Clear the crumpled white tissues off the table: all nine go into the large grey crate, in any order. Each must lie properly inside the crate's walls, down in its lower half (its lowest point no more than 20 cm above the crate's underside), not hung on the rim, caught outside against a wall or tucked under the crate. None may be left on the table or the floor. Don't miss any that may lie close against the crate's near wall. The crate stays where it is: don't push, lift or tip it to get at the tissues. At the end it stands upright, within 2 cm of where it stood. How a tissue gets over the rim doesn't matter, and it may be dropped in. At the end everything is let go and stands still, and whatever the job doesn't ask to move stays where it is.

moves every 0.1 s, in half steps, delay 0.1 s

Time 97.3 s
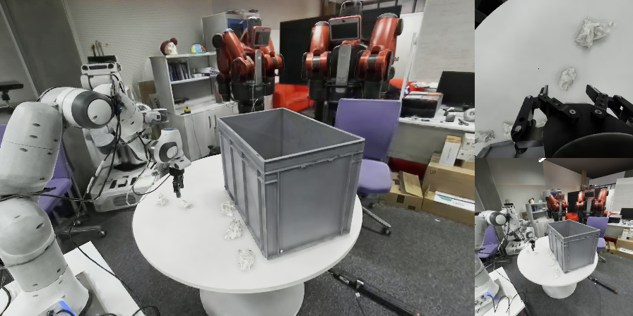C524 R415663507497600500494500600086e383527417

R494522504500502494500
R496516505501502492500
R497512503501502492500
R497508503501502492500
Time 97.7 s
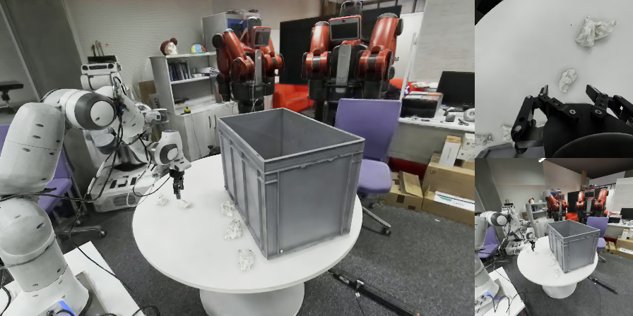C524 R414665507497600499495501600086e384528419

R497506501501502492500
R497504501501502492500
R497504501501500492500
R496504499
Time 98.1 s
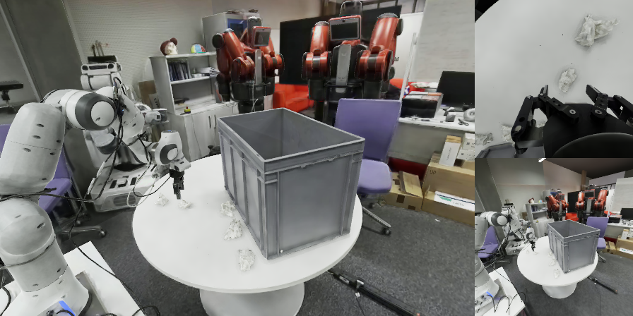C524 R414666507498600499495501600086e383529419

R495504496
R497502495
R498500493
R500498494
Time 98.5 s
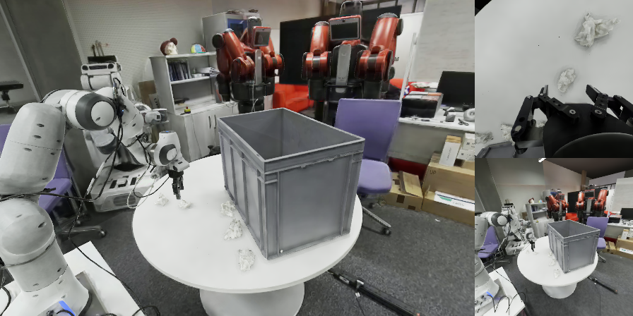C524 R414666508500600500495500600086e383529420

R500498494
R499496496
R499496496
R499494497
R499494497
R499494497
R499494497
R499494497
R499494497
R499496497
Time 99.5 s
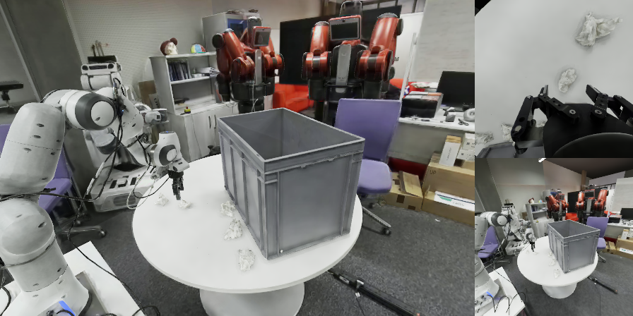C524 R414667508500600500495500600086e383529419

hold
hold
hold
hold
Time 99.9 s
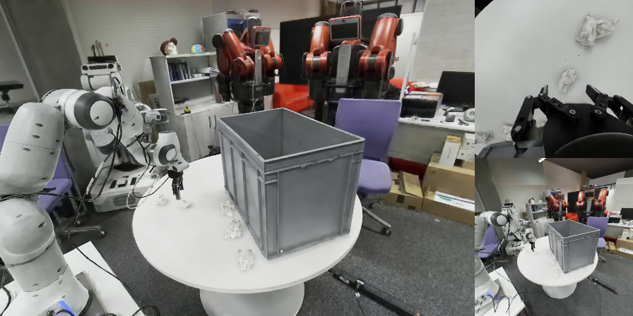C524 R414666507501600500495500600086e383528419

hold
R501508504
R502514507
R503522511
R504526514
R506534514
R505540516
R506546519
R508544521
R510544522
